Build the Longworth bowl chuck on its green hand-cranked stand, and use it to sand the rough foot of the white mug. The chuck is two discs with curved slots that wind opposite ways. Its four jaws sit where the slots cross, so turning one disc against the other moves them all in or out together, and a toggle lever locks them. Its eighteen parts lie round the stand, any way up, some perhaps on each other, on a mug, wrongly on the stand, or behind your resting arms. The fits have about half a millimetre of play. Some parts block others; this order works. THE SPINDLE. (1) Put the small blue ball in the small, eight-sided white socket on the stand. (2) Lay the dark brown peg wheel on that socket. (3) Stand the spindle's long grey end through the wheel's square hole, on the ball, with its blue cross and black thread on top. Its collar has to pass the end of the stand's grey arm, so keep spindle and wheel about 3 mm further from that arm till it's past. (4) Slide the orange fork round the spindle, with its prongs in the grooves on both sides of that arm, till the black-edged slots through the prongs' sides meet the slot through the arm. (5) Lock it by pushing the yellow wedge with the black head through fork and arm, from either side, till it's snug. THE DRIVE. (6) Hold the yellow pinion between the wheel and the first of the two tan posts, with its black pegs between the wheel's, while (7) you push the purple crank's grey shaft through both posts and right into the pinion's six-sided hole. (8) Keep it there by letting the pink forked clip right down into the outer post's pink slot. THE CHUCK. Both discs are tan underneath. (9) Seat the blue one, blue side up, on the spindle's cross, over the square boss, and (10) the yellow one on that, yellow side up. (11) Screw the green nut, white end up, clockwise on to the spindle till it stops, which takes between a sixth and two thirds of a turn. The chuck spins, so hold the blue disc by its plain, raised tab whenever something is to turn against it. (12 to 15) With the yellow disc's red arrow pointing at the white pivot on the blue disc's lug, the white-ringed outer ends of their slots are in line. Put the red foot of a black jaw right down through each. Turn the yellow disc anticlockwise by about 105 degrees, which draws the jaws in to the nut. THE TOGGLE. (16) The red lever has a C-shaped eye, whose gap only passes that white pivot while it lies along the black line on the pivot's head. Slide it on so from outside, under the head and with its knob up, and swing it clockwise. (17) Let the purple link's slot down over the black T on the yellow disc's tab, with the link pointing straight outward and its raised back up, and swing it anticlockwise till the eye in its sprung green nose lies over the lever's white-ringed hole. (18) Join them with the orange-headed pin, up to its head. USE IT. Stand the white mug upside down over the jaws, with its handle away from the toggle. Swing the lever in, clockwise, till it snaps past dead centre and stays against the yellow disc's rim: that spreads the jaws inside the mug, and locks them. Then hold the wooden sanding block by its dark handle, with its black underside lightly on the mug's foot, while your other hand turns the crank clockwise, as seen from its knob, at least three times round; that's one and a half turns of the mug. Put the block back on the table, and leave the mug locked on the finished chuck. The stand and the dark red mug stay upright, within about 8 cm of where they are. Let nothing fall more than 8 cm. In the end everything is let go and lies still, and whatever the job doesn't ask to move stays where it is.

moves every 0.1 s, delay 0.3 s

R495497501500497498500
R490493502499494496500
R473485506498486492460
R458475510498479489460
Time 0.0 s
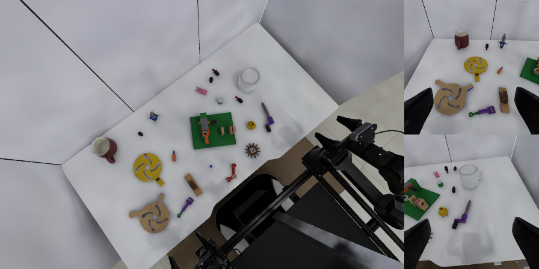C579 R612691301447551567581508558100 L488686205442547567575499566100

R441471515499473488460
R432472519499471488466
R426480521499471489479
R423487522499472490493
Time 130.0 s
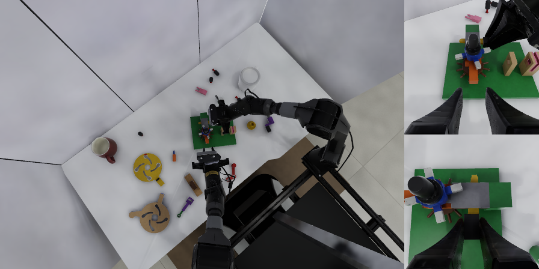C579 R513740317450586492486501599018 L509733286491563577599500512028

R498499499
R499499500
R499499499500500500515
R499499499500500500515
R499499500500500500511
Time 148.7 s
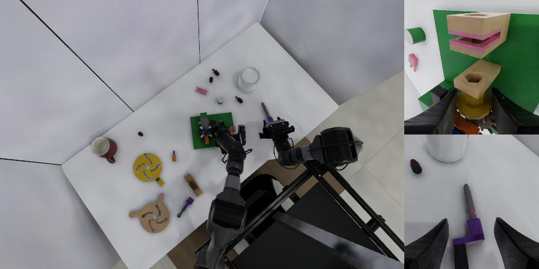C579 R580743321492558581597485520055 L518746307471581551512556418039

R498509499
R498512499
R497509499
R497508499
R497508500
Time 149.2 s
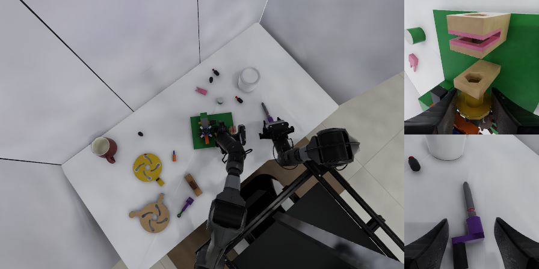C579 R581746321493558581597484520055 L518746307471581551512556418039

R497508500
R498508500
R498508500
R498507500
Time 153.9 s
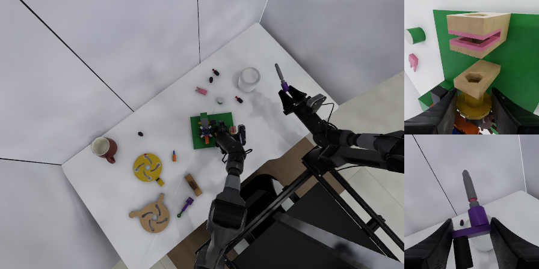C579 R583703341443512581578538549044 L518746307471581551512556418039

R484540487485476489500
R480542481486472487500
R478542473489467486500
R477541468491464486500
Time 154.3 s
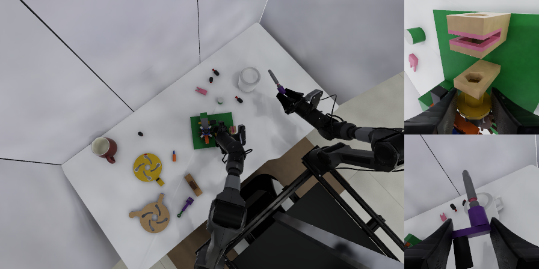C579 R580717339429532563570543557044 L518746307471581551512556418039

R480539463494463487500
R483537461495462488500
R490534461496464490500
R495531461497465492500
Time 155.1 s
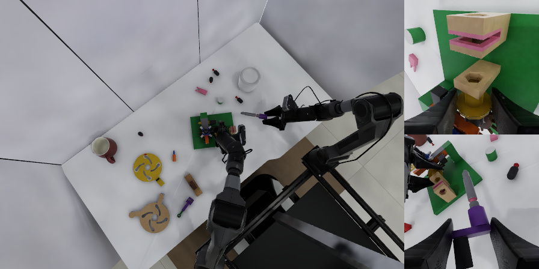C579 R570738318416554496524544586044 L518746307471581551512556418039

R492506490501492499500
R491504494501495499500
R494502499502498499500
R497502501
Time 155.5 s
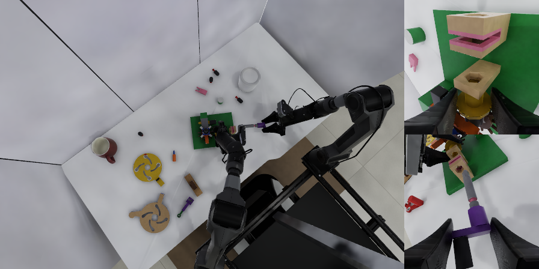C579 R568742312419556481510546588044 L518746307471581551512556418039

R499502503
R500502503
R500502503
R500502503
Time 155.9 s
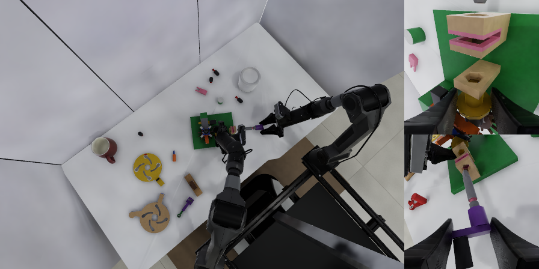C579 R567742311420556479508545589044 L518746307471581551512556418039

R500501502
hold
hold
hold
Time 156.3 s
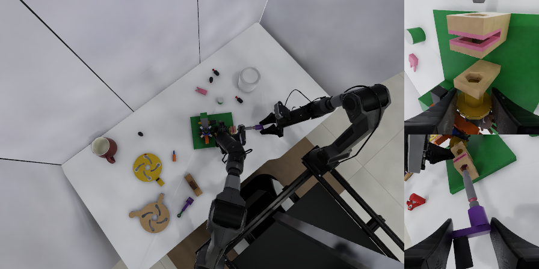C579 R567742311420556480509545589044 L518746307471581551512556418039

hold
R499499500
R498499500501499501500
R497499500502499501500
R496498500
R495498500
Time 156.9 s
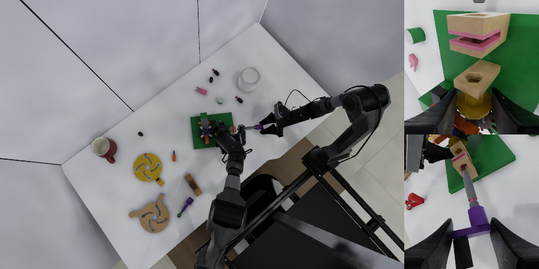C579 R566742311420557480509544589044 L518746307471581551512556418039

R494499500
R494499501
R494499501
R493499500
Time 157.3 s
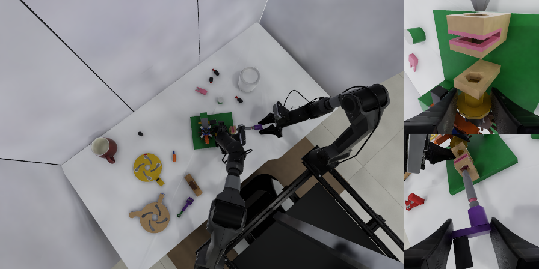C579 R565742311420557480507543590044 L518746307471581551512556418039

R492499500
R492499500
R491499499
R493500500
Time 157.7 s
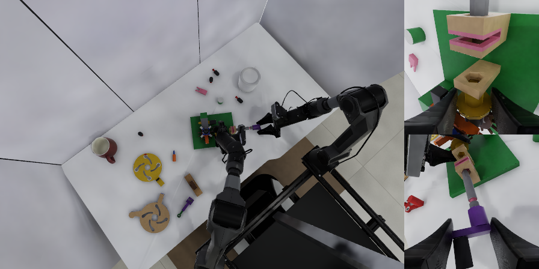C579 R563742311420557480507542590044 L518746307471581551512556418039

R493500500
R493500499500501500500
R494500499
R494500499
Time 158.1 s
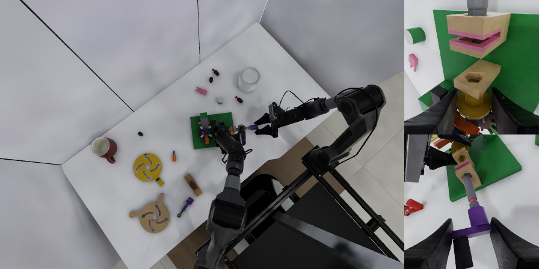C579 R560742311420557480507542591044 L518746307471581551512556418039

R493500499
R494500499
R493500499
R492500499
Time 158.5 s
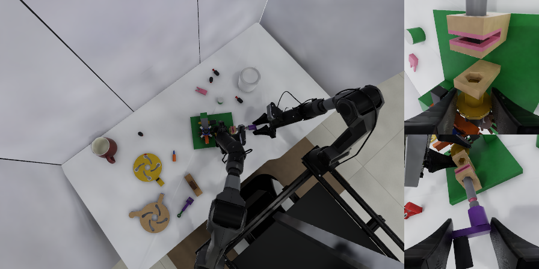C579 R558742310420557481508541591044 L518746307471581551512556418039

R493500499
R493500499
R492500499
R494500499
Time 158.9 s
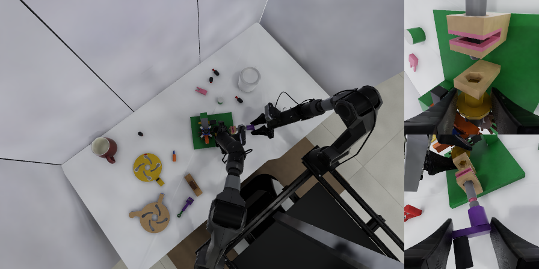C579 R556742310420557481507540591044 L518746307471581551512556418039

R494500499
R494500499
R495500499
R497500499
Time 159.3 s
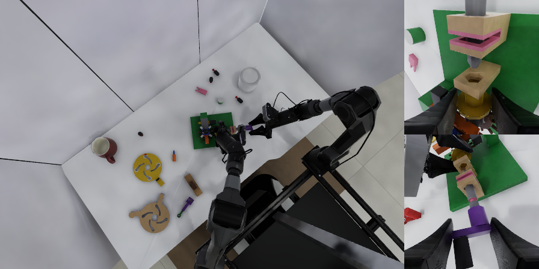C579 R554742310420557481507540591044 L518746307471581551512556418039

hold
hold
hold
hold
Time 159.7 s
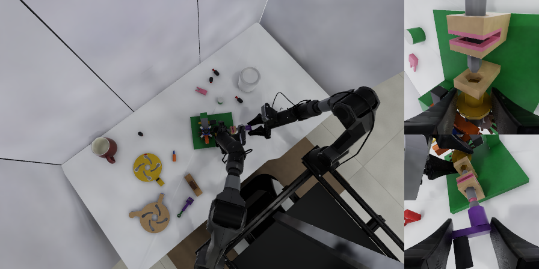C579 R553742310420557481508540591044 L518746307471581551512556418039

hold
R499500500499501501500
R498500499
R497499499499500502500
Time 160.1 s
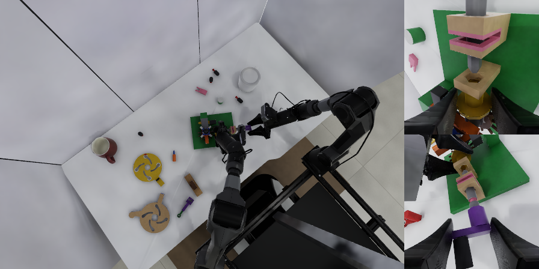C579 R553742310420557481508541591044 L518746307471581551512556418039

R497499499
R495499499 L501500500
R494499500 L501499500
R494499499 L502499501500501501490
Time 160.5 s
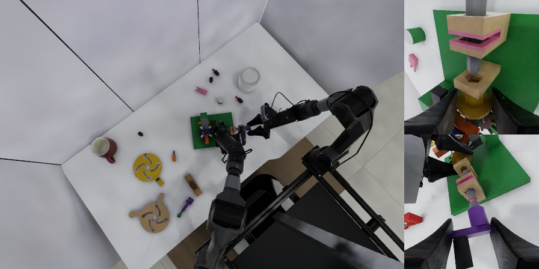C579 R552742309419556481509543590044 L518746307471581551512556418039

R494499499 L503499501
R494499499 L504498501
R494499499 L504498501
R494499499 L504498502
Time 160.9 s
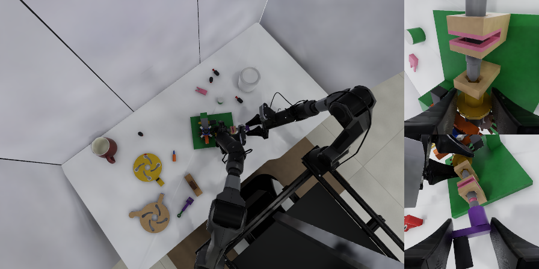C579 R551742309419556481508543590044 L518746307471581551512556418039

R494499500 L504498502
R494499500 L504498502
R493499499 L504498502
R493499499 L504498502
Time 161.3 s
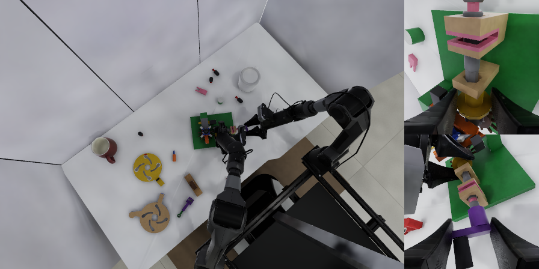C579 R549742309419556481508543590044 L518746307471581551511556418039

R493499499 L504499502
R493499500 L503500501
R493499500 L503500501
R494499500 L503500501
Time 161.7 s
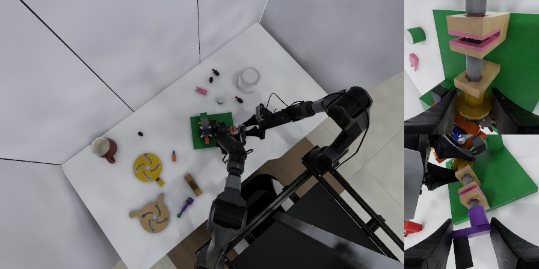C579 R547742309419556481508543590044 L518746307470581551511556418039

R493498499500500501500 L502500501
R491498499 L502500500
R500500500500500500500 L500500500
hold
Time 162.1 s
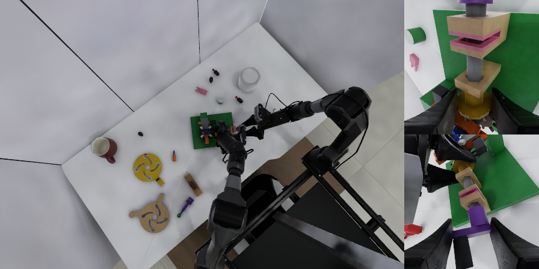C579 R546742309419556481508543590044 L518746307470580551510556418039

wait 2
R499499500
hold
R499498500
R498498500
R497498500 L501500500
R495498500 L502500500
R493497500 L503500500
R492497500 L504499501
R490497499 L505499501
R490496499500499501500 L506499501501501500490
R493497500 L506498501
R494496500 L507498502
R494496500 L507499501
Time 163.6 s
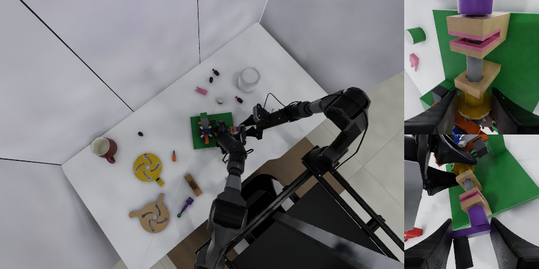C579 R544742309420556480508544590044 L518746307470581551510556418039

R494496500 L507499501
R494496500 L507498501
R494496500 L507498501
R494497500 L507499501
R494496500 L506499501
R494496500 L506499501
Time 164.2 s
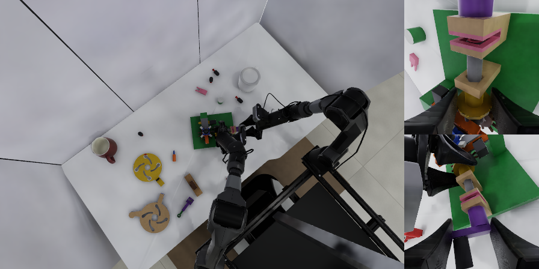C579 R544742309420556480508544590044 L518746307470580551511556418039

R494496500 L506499501
R494497500 L506499501
R495497500 L505499501
R496497500 L504499501
R496498500 L503499500
R497498501500500501500 L503500500
R498499501 L502500500
R498499501 L501500500500500500490
R499499501 L500500500
R499499501500500500514 L500500500500500500514
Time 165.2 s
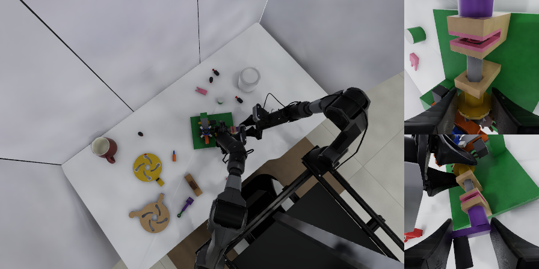C579 R544742309420556480508544590044 L518746307469580551511556418039

R499499501500500500512 L501500500500500500514
R499499500500500500507 L500500500500500500510
L491500500
L485500500499496501500
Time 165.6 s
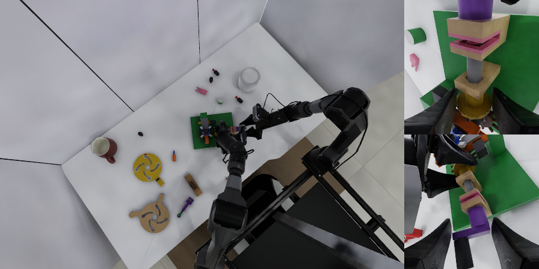C579 R544742309419556481509544590055 L521745307471580552509557418051

L486500499499497501500
L489501499
L493501499
L497500499
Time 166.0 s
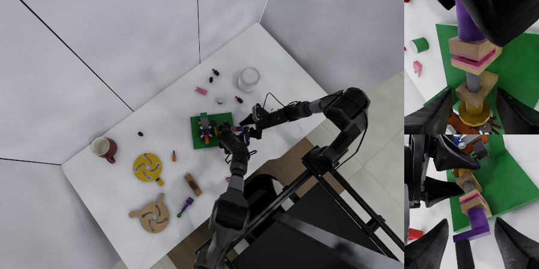C579 R544742309419556480509544589055 L521745308472580553509557418052

L499500499
hold
R503498501 L500498497
R507496502 L501496496
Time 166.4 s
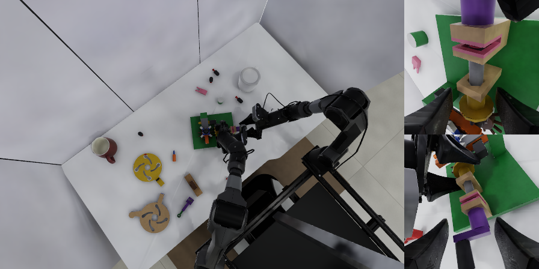C579 R544742309419556480509544589055 L519745308471580552510557418052

R515491503 L504489492
R523486505 L507484487
R524486506 L510481484
R521487507501500499500 L510480482
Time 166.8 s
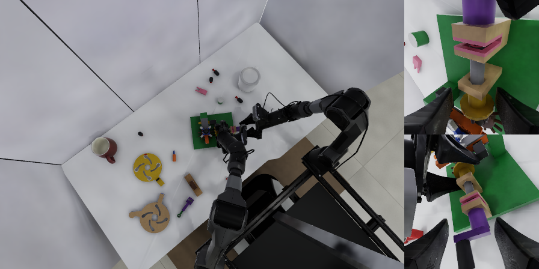C579 R545740310419556481508543590055 L519744307471580552510557419052

R509491514504501499500 L508485485
R499494520507503500500 L505490489
R487494534511505500481 L503496493
R478492547515507500481 L502500495
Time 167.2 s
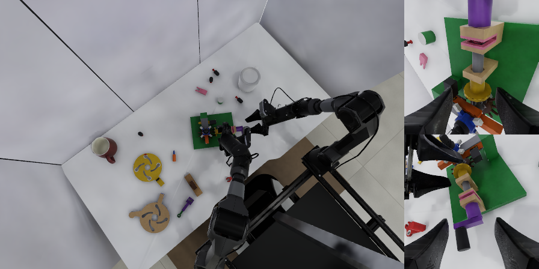C579 R551736312419556481508542590055 L522737303471580553511557419052

R468489557519509500490 L502501496
R463488561520511500500 L502501496
R459489563519512499500 L502501496
R456490563517514499500 L502501496
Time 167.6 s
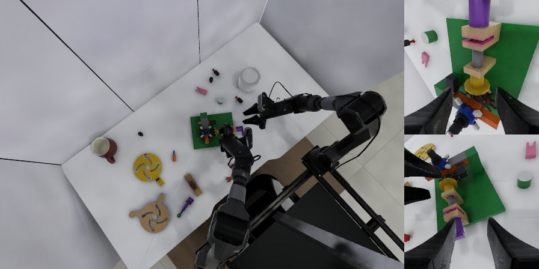C579 R544732325418556494513529595037 L522736302471580552511557419052

R453503557513514496500 L501501497
R452515551510515494500
R455533538505514491500
R459545527501513489500
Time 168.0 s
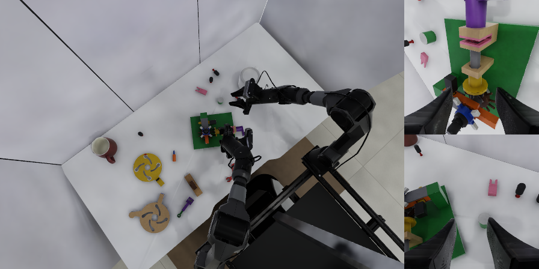C579 R528729345418555516525509596037 L523736301471580552510557418052

R471542515499510490500
R481534508498507492500
R492519504499504495500
R498509504500502497500
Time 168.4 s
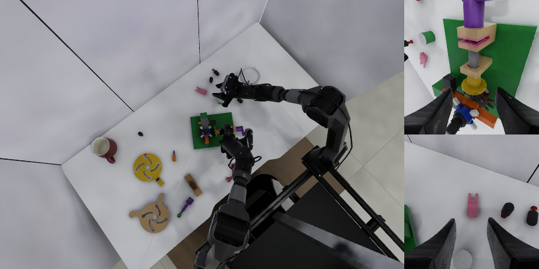C579 R514741354427562528538502593037 L523736301471580552510557418052

R501504503
R501502503
R501502503
R502502502
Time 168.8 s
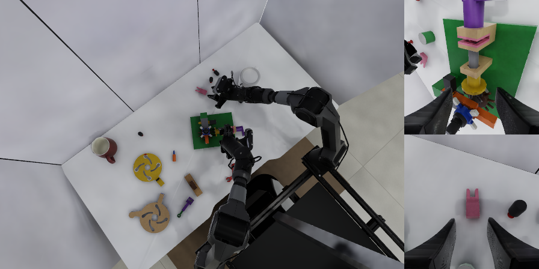C579 R512745354430564530540502592037 L523736301471580552510557418052

R502502502
R501502501
hold
hold
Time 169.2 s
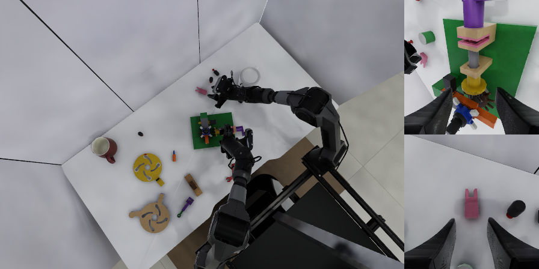C579 R512745355430565530541501591037 L523736301471580552510557418052

hold
hold
R495503503
R490508505
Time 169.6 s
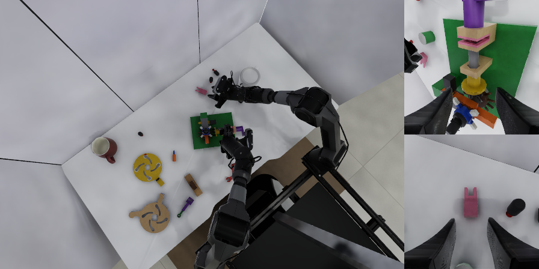C579 R512746355431565530541501591037 L523736301471580552510557418052

R487511506
R487512504
R489510502
R490508501
R492507501
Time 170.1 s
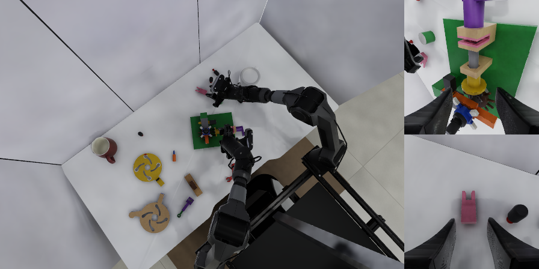C579 R508749357431565531541501591037 L523736301471580552510557418052

R493506501
R494506500
R493506500
R493505500
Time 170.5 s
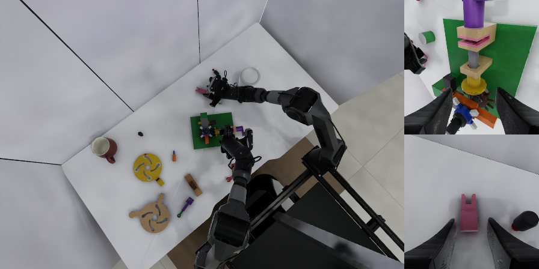C579 R506751359431565531542501591037 L523736301471580552510557418052

R495503499
R498502499
R499500498
hold
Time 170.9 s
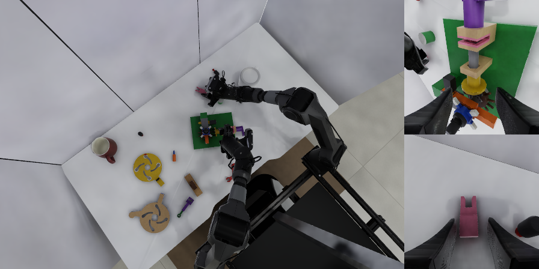C579 R504753359431565531542501591037 L523736301471580552510557418052

hold
hold
hold
hold
hold
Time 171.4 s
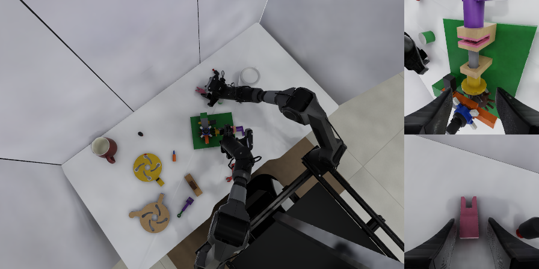C579 R504753359431565531541501591037 L523736301471580552510557418052

R500500500500500500474
R500500500500500500474
R500500500500500500487
R500500500500500500491
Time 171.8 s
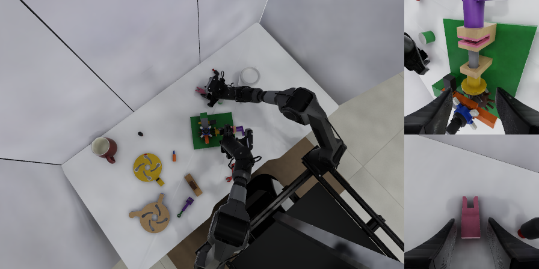C579 R504753359431565530541501591025 L523736301471580552510557418052

R500500500500500500491
R500500500500500500491
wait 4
R502497500 L498493506503503498500
R504493500 L496486512507506496500
R509485498 L492471522514515493500
R514477497500501500490 L490458529520522490500
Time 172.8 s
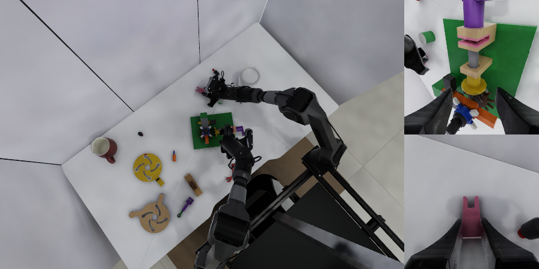C579 R504753359431565530541501591021 L523735301472580553510557419052

R515473498499503502490 L492463522521530489500
R514473499497505502490 L497473511519534489500
R514477503494510504490 L506498490513536487500
R514479506492514505490 L513516474507536486500
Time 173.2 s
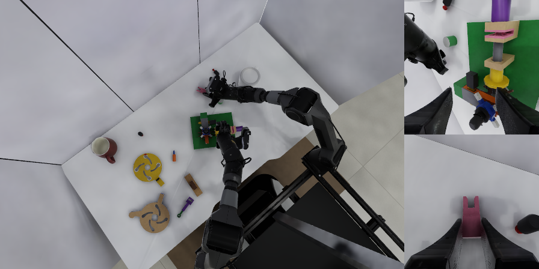C579 R506748357431565530541501591021 L519725308490571569503570428052

R516477508488520507490 L516519470503529487500
R519475508484526509490 L515515472502522488500
R521472505479529511490 L511508483501513492500
R523471502477531512490 L507504492501507496500
